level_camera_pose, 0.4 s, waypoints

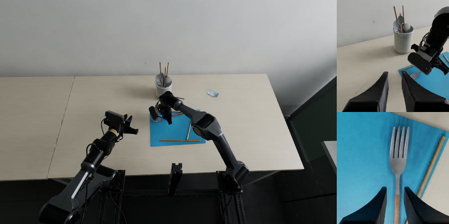R 5 1009 561, -1 100 8, -32 -8 95, 23. L -175 801 436, 31 42 86, 94 0 -34, 18. Camera 1046, 2 86 51, 100 -2 0
R501752390499600508468492595023 L456700359531542586594500466018

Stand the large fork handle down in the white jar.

R501757391497600509469490594023 L456700359531542586594500466019
